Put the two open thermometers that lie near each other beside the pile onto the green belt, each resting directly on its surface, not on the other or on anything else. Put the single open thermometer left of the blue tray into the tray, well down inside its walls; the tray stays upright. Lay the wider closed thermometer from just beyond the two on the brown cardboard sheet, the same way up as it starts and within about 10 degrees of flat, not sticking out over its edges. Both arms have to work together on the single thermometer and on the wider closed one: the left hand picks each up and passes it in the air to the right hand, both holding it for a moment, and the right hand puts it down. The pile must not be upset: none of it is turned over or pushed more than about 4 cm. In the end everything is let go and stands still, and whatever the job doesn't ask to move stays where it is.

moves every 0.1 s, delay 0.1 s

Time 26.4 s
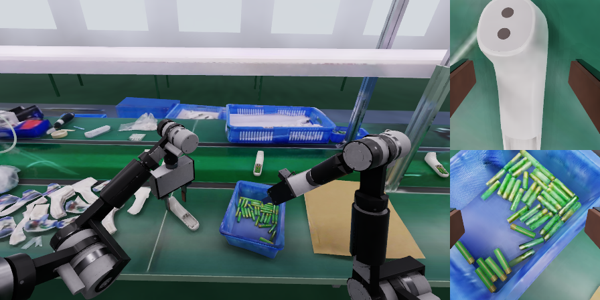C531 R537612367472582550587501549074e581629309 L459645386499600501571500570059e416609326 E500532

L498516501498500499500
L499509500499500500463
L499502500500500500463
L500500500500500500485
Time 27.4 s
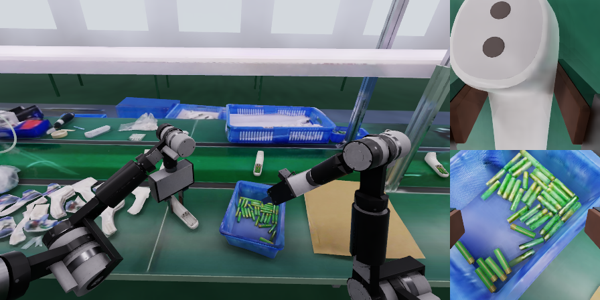C531 R537612367472582550587501549074e581629309 L458642386499600500571501570036e412606328 E500532

L501471501e492477511
L499483501
L500496501
hold
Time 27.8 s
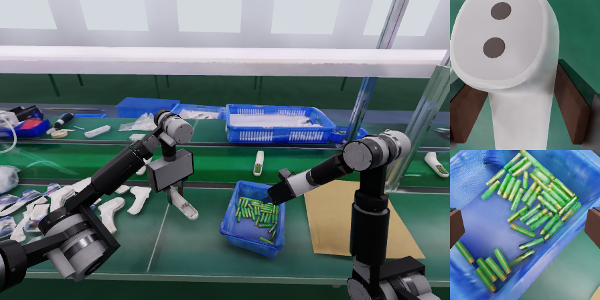C531 R537612367472582550587501549074e581629309 L458636386499600500571501570036e411601330 E500532

hold
R485500497499497499500 L506493491501498502490
R469501493499493499500 L513486482503497503490
R457501489500490500493 L520481475505496504490
R451501487500490500493 L523479470506495506490e515496498
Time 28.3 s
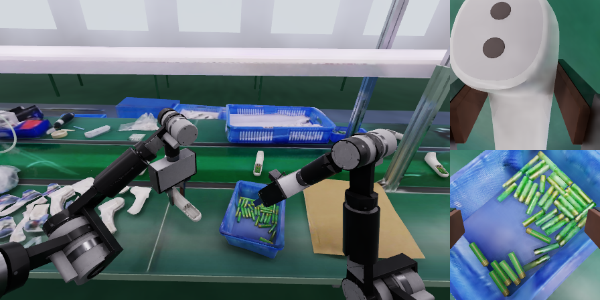C531 R525613364468582547583500556070e576628308 L463631379494600504567501574036e415601329 E500532

R449501487499489499494 L521482474505496505490e511492500
R448501487499489499495e485490501 L516484479504497504490
R450501487500489500494e488489502 L509491489502498502490
R451501488500489499495 L503498498
